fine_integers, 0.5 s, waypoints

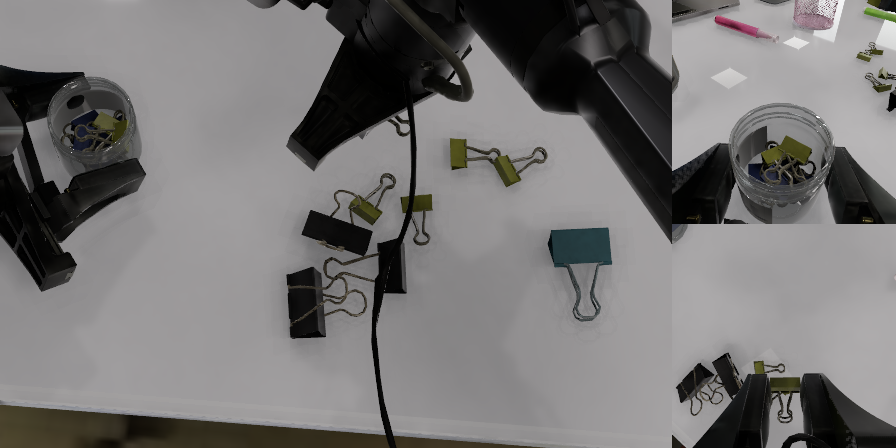R 362 -44 94, 6 11 -99, 79 -62 -2, 17. L 353 126 28, 50 -76 -41, -83 -56 2, 49. Camera 10 1 853, 34 -3 -94, 5 -100 5
36210,-4378,9423,-27617,-13386,-1616,1686,35285,12622,2801,20090,-10524,12905,4942

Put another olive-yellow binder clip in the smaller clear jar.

35756,10252,9935,-21504,-19063,-6395,1163,35212,12605,2802,19985,-10520,12965,4368
